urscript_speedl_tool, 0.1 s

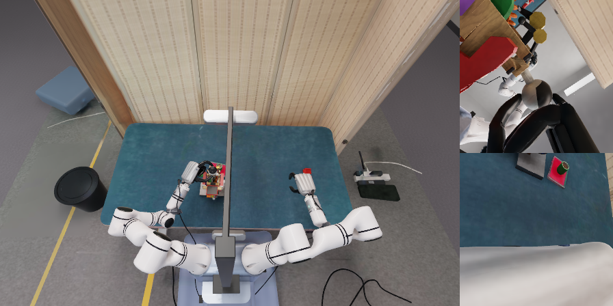R 319 1090 525, -63 71 33, -6 -46 88, 32, tips -25 94 123, -43 120 147, -35 73 84, -48 74 69, -61 80 56. L -82 1017 552, 100 1 -3, 3 -62 79, 44, tips 30 87 120, 52 127 139, 44 73 82, 57 75 69, 70 80 55. Camera 1303, 1 84 54, 100 -1 0

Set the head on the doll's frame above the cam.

speedl(in_tool([0.000, 0.000, 0.000, 0.00, 0.00, 0.00]), a=5) # right
rq_move(164) # right
set_thumb([0.000, 0.000, 0.000]) # right
set_index([0.000, 0.000, 0.000]) # right
set_middle([0.000, 0.000, 0.000]) # right
set_ring([0.000, 0.000, 0.000]) # right
set_little([0.000, 0.000, 0.000]) # right
speedl(in_tool([0.023, -0.005, -0.004, -0.05, -0.06, 0.11]), a=5) # left
rq_move(255) # left
set_thumb([0.000, 0.000, 0.000]) # left
set_index([0.000, 0.000, 0.000]) # left
set_middle([0.000, 0.000, 0.000]) # left
set_ring([0.000, 0.000, 0.000]) # left
set_little([0.000, 0.000, 0.000]) # left
